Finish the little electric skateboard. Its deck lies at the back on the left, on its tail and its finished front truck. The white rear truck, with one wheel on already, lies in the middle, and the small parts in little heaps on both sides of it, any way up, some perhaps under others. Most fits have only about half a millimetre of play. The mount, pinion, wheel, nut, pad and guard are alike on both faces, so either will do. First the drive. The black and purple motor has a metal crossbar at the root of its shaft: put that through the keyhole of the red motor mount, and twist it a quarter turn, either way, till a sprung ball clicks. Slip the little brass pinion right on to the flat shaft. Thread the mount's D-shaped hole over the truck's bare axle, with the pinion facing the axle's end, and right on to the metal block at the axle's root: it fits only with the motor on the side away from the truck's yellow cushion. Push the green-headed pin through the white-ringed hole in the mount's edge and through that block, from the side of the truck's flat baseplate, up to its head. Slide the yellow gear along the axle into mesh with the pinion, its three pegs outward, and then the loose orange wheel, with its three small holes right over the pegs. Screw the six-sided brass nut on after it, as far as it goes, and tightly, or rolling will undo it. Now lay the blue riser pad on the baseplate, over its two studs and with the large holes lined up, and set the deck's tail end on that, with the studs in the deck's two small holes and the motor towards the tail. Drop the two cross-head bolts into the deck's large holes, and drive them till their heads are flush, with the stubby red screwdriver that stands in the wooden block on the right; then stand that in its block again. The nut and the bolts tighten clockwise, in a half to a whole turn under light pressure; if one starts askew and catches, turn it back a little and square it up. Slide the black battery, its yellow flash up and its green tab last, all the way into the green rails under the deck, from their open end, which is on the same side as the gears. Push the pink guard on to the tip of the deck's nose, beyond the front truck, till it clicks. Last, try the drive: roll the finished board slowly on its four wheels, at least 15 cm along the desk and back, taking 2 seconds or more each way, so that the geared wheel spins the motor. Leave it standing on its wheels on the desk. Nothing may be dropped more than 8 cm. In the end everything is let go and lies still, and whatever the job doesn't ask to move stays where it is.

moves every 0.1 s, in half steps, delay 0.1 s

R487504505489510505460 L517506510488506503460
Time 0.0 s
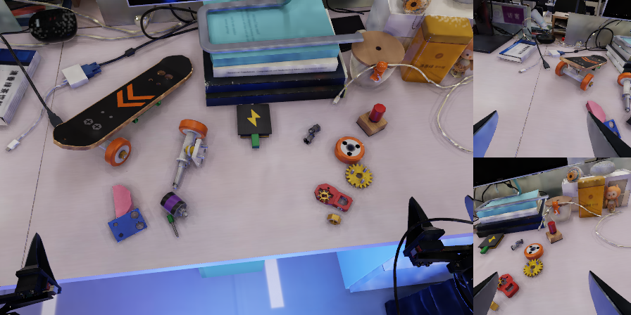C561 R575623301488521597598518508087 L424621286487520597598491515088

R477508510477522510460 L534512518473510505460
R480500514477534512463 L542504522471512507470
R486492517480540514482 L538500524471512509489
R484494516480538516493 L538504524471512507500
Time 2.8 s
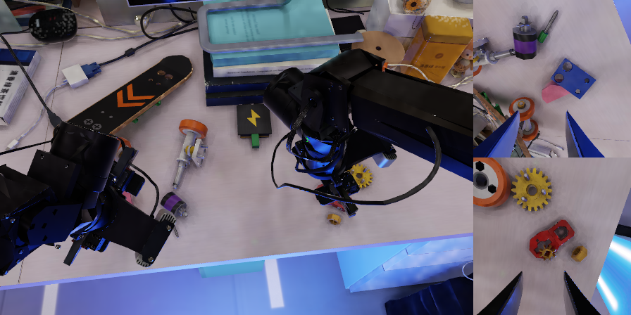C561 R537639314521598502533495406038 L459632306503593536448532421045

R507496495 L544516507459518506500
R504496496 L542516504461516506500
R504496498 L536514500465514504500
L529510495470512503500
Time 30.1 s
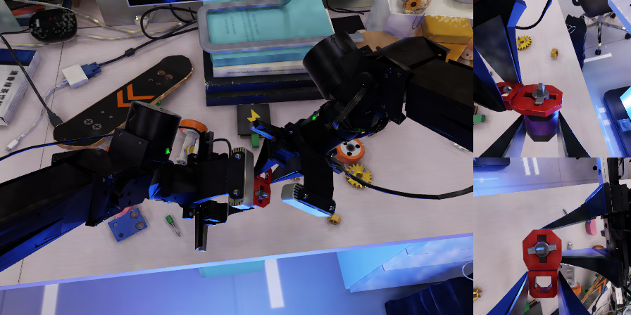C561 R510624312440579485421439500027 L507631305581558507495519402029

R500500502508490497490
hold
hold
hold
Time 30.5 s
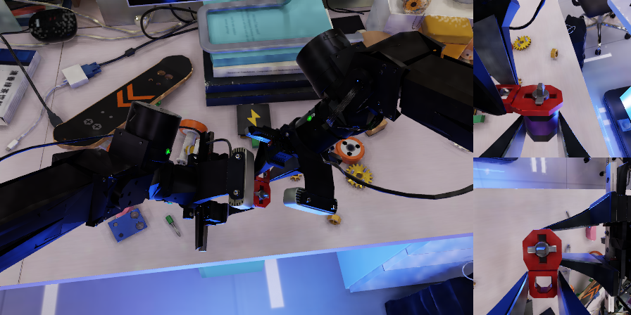C561 R510623312441579485420440495027 L507631305581558507495519402029

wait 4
R502502502500500500514
R502502502500500500510
R500500502500500500508
R495490493497500506500 L489512511499492508490
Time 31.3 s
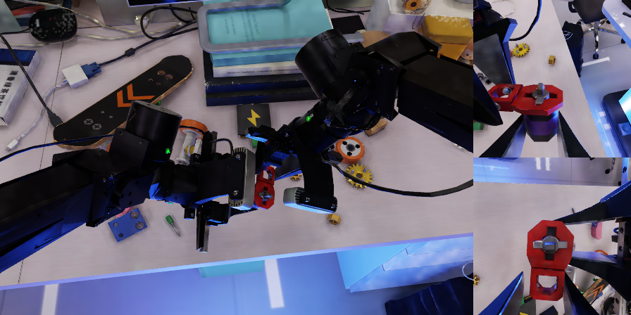C561 R511625313444581487418442494036 L509629304583555505493519402029

R495490493497500506500 L489512511499492508490
R495490493 L491510509499494508490
R515470490 L493508505499496506490
R536450486 L496506502
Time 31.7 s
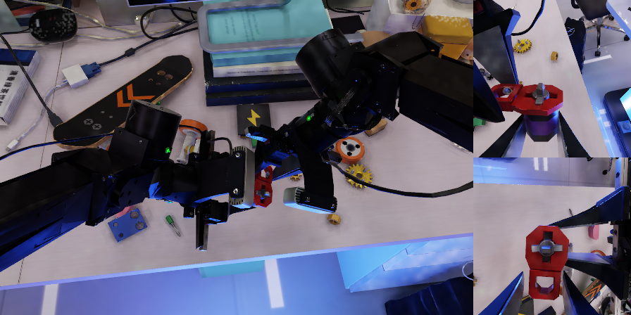C561 R511623312442580486420441494036 L507630305581558507495519402029

R541450496499502488500 L498504500
R535462510503504476500
R530484517504508466500
R532498519502510462500
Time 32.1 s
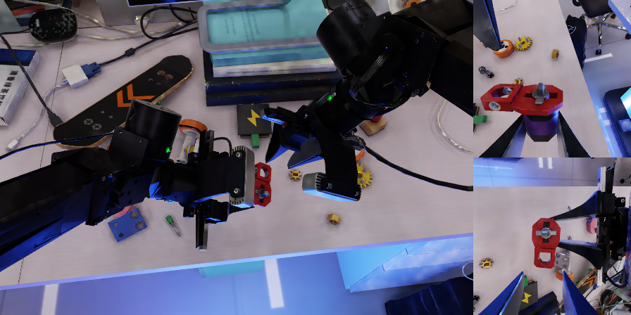C561 R517614314450586490414449495036 L507630305581558507495519402029

R530504521502510462500
R532504521502510462500
R521506512485548472500
R514506503468588483500
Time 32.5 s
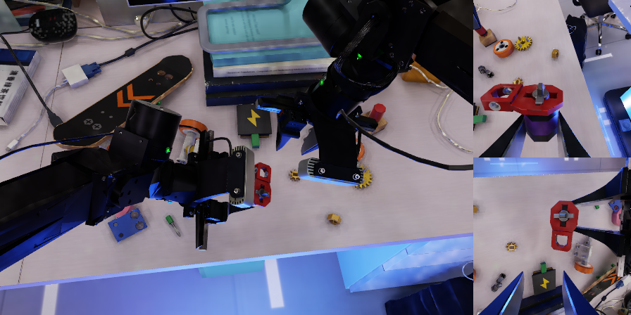C561 R521613318467594494406467506036 L507630305581558507495519402029

R506504499461614488500
R504504500459620490500
R504504500459620490500
R504504500461620490500
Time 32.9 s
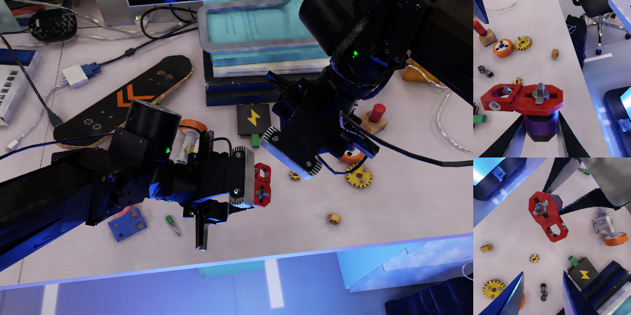C561 R522614318468594494433482572036 L507631305581558507495519402029

R504504500461620490500
R504504500459622490500
R502502500459622490500
R502502502461622490500
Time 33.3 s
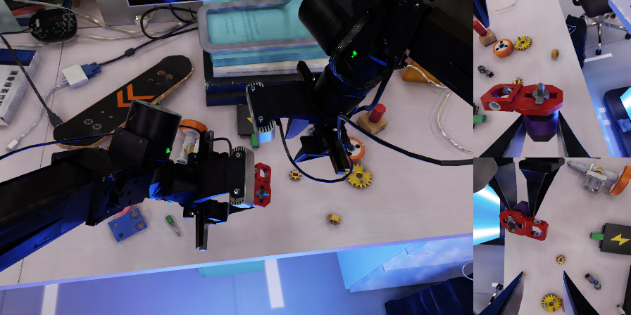C561 R522614317469595494500506600036 L507631305581558507495519402029

R502502502461620490500
R504504502461620490500
R504504502461620490500
R504504502461622490500
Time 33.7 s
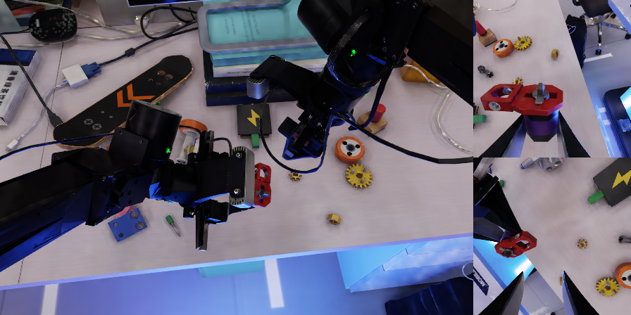C561 R522614316469595494567526569036 L507631305581558507495519402029

R504504502461622490500
R504504502461622490500
R504504502461620490500
R504504502461620490500
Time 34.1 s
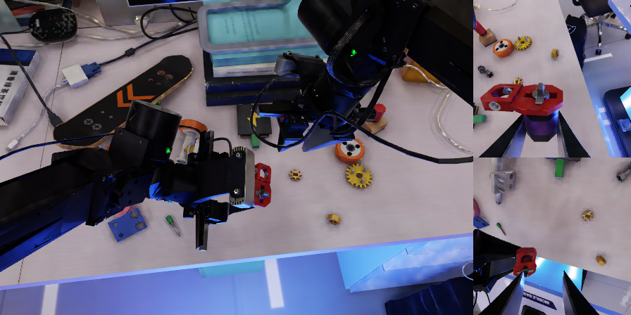C561 R521614316470595493595530498036 L507631305581558507495519402029

R504504502461622490500
R504504502461622490500
R504502502461622492500
R504500504463620492500
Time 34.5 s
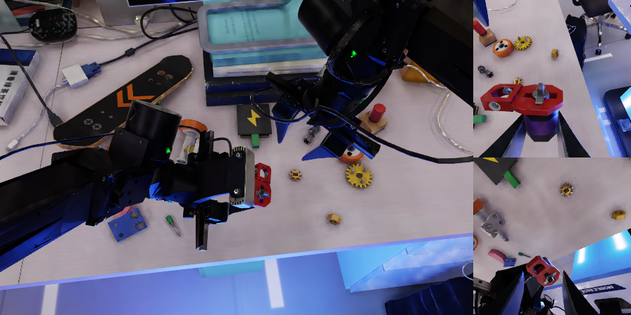C561 R521614316470595492568515428036 L507631305581558507495519402029

R512504515484582484500
R522510524503544474500
R529538531510520467500
R529564529506514464500
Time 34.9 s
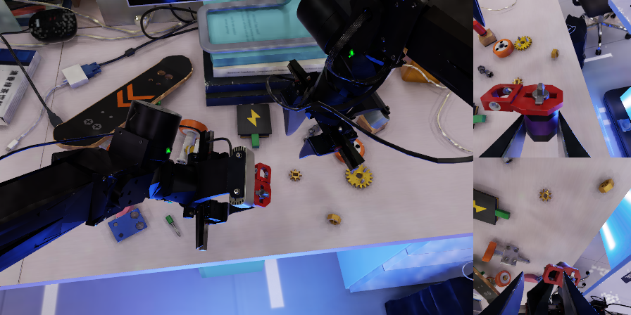C561 R523616320479598497538506408036 L507631305581558507495519402029

R522550520504508476500
R516548516504506482500
R512552515502504484500
R512558515502504482500
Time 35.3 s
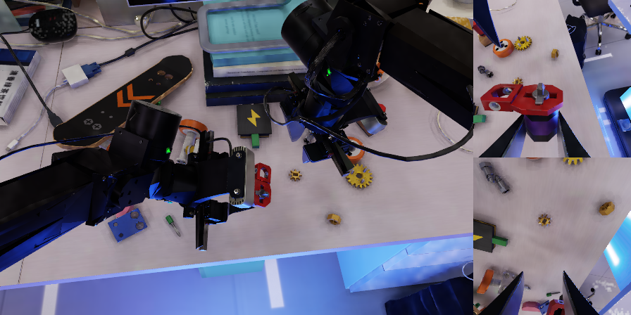C561 R526626322490599498535501406036 L507631305581558507495519402029

R511540511501504486500
R509530509503502488500
R509530507503502490500
R509532507503502490500
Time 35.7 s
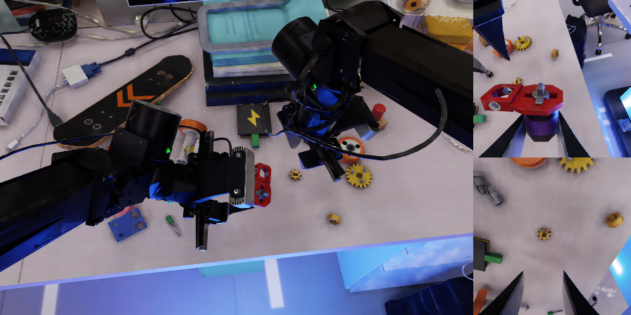C561 R526633323495600498534499406036 L507631305581558507495519402029

R509526507503502492500
R507520507503502492500
R508520505501502492500
R508520505501502492500
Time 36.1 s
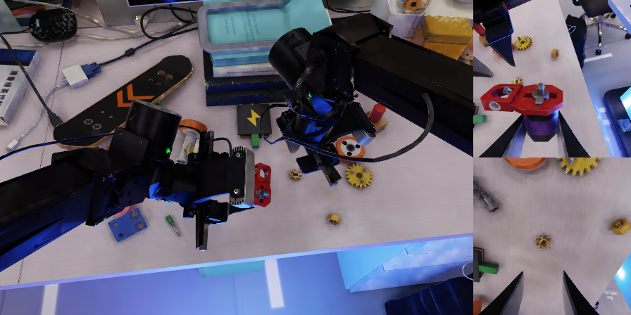C561 R527637324497600498533499406036 L507631305581558507495519402029

R510520505501500492500
R510518505503500492500
R508512505503500492500
R508506505503500494500
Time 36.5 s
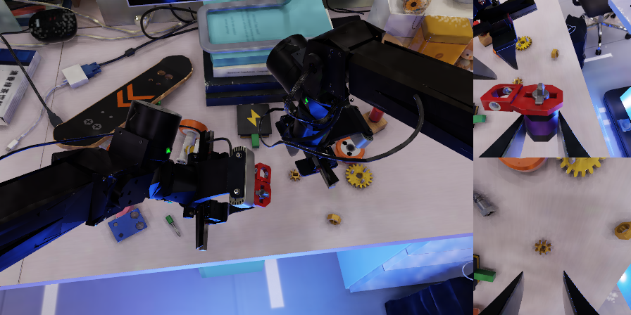C561 R527639324499600497533498406036 L507631305581558507495519402029

R506504503
R506504505
R508504503
R508502503
R506502503
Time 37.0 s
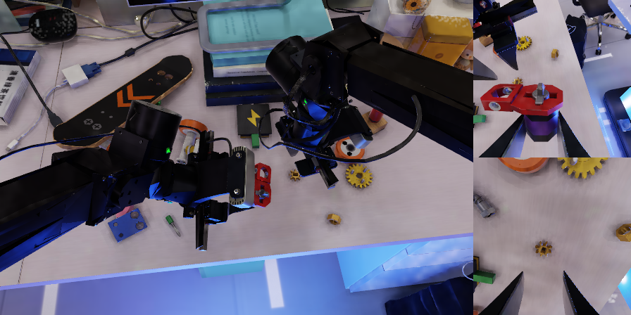C561 R527640324500600498533498406036 L507631305581558507495519402029

R504502500
hold
hold
hold
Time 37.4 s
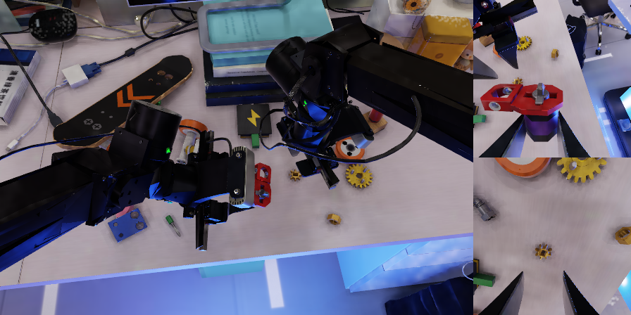C561 R528640324501600498533498406036 L507631305581558507495519402029

hold
R498520502498502500500
R498536504496504498500
R498540502
R498532502
R498524502
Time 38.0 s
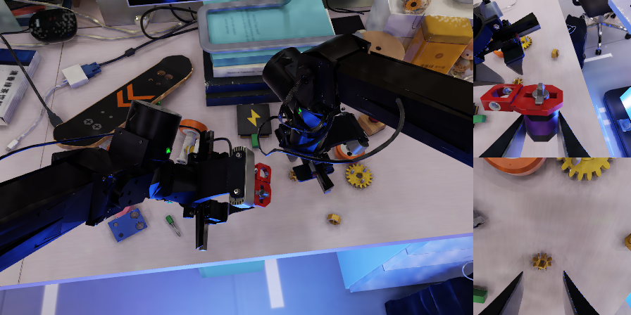C561 R528646324502600496531496405036 L507631305581558507495519402029

R498522502
R500518502
R500516502
R500514500
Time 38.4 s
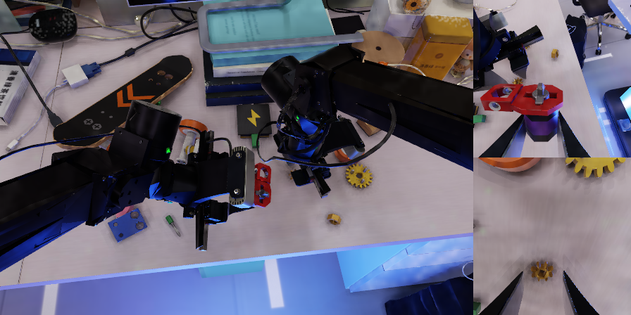C561 R527650325502600497531496405036 L507631305581558507495519402029

R500516500
R500514500
R500508502
R500508502
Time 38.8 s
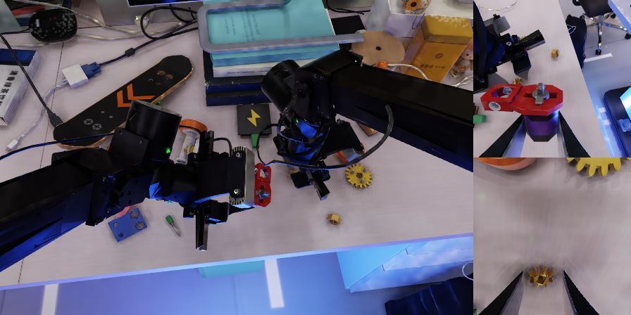C561 R527651324502600497531496405036 L507631305581558507495519402029

R500508502498500500464
R500508502498500500464
R503508494496500500478
R503508492496500500479
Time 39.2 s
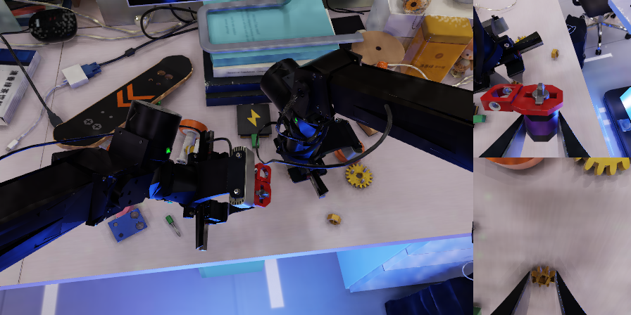C561 R527651326501600498531498405022 L507631305581558507495519402029

R503508494496500500479
R503508494
R503508494
R503508494
R503508494
R501506494
R501506492
R503508494
R503508494
R503506494
R503506494
R503508494
R501506494
R501506494
R499468488499500506490
R496430481501500510490
R485414470507500525490
R473412467516500538490
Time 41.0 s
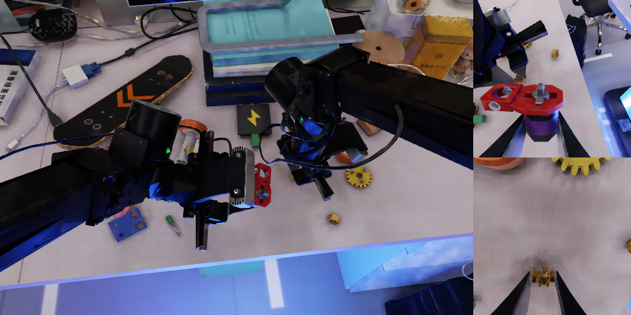C561 R527644321496600497531498405022 L507631305581558507495519402029

R466422464519500544490
R461424466519498546490
R461422466521498546490
R463420466521500548490
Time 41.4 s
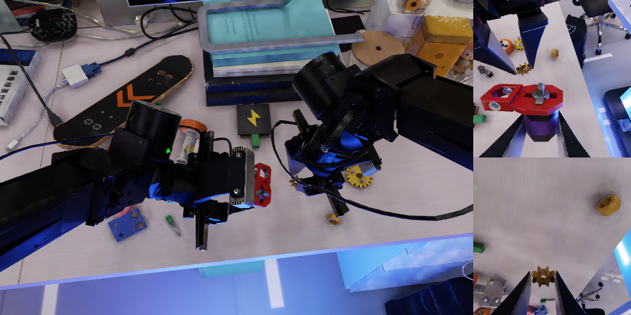C561 R523632312471596505530514406022 L507631305581558507495519402029

R461420466521500548490
R461418466521500548490
R464442480516498536490
R468464497512498523490
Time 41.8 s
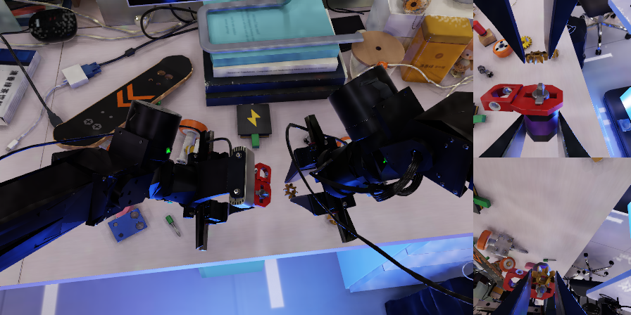C561 R519622304448584514524530407022 L507631305581558507495519402029

R474478503510500515490
R476478501510500515490
R474476501510500515490
R474476503508498515490
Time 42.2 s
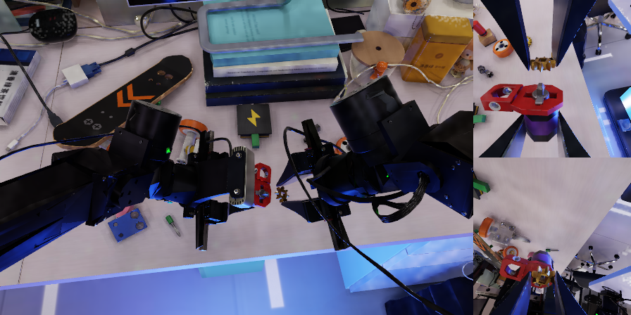C561 R516622303444581516522533408022 L507631305581558507495519402029

R479476504509498513490
R487476507507500511490
R489476507507500509490
R489476507507498507490
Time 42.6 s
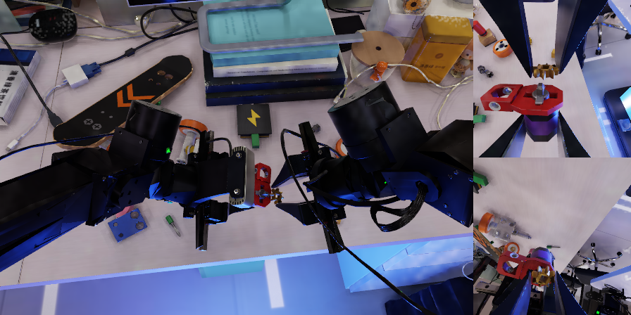C561 R514622302442580516521534408022 L507631305581558507495519402029

R491476507507498507490
R491476507507498507490
R491480505506498505490
R496488504
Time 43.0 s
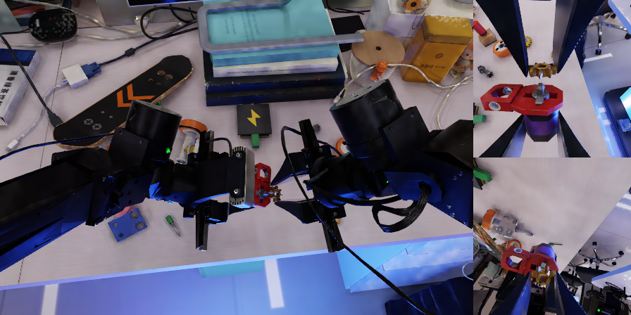C561 R514620303440578518520536409022 L507631305581558507495519402029

R498494502
hold
hold
hold
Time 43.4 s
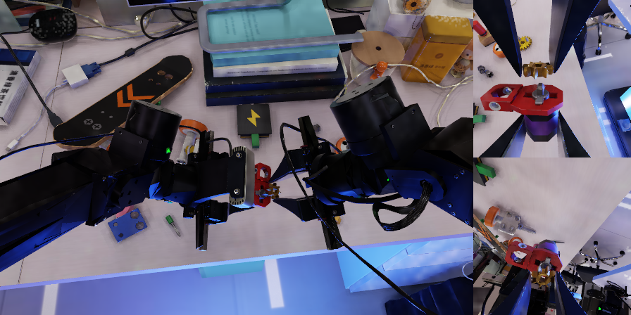C561 R513619303439578518521537409022 L507631305581558507495519402029

hold
R494502499498502498490
R490506497494504495490
R494508499494504495490
R502508500496504498490
R504506500
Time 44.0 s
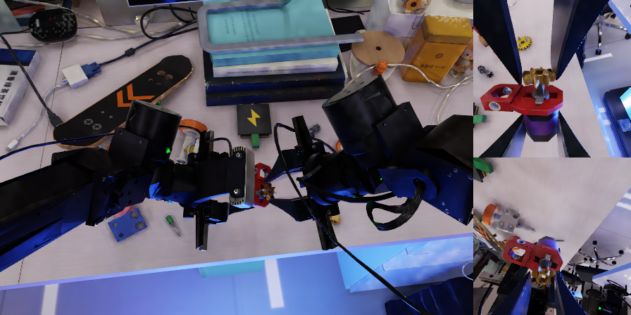C561 R512619303440578517521536409022 L507631305581558507495519402029

R504506502
R504504502
R502504500
R502504500
R502504502
hold
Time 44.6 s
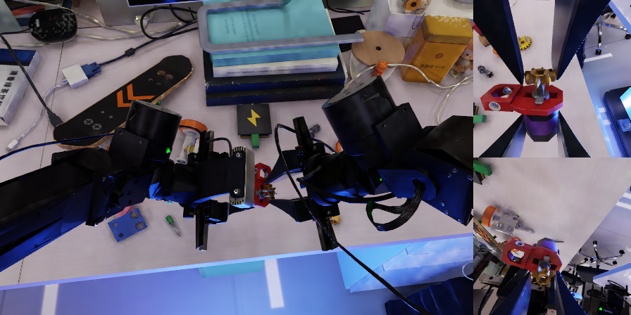C561 R512619303440578517520535409022 L507631305581558507495519402029

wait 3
R502502500500500496490
R502502500503500492490
R500500500503500494490
hold
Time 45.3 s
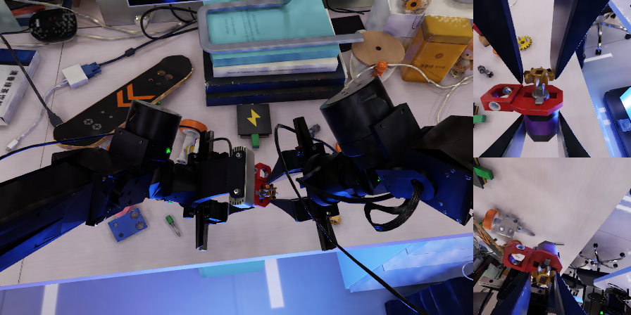C561 R512620303443580518520535409022 L507631305581558507495519402029

hold
hold
hold
R498496500
hold
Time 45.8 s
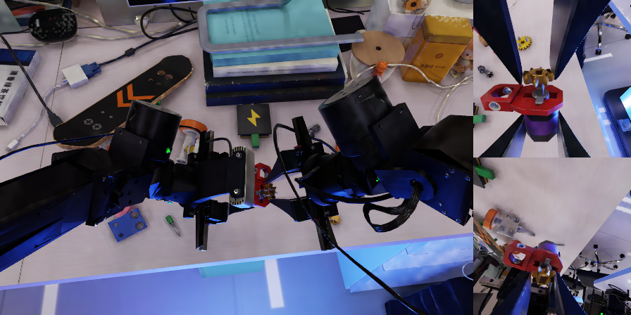C561 R512620303443580518520536409022 L507631305581558507495519402029

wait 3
R498504500
R494506501
R494506501494508501490
R494502501490516503490
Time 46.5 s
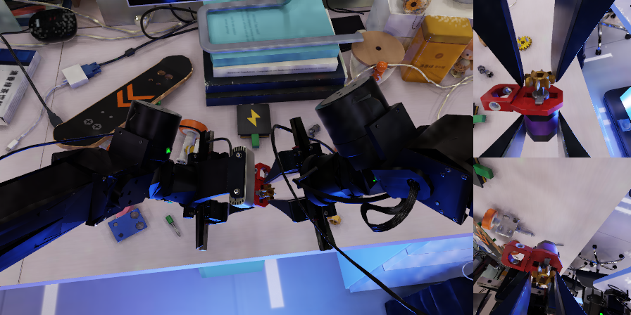C561 R511621303443581518520534408022 L507631305581558507495519402029

R498500504494510503490
R499500506502500502490
R500502504510488499490
R498504500516478498490
